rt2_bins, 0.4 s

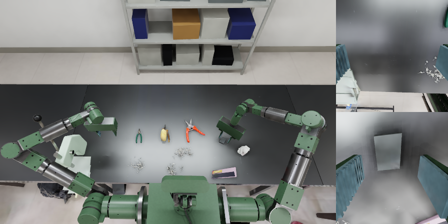R 432 -289 44, -14 10 -98, -59 -81 0, 55. L 391 420 182, 0 1 -100, 4 -100 -1, 86. Camera -89 38 1206, 52 3 -85, 2 -100 -2

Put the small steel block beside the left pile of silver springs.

0 129 130 111 128 128 128 95 128 128 128 128 128 128 0
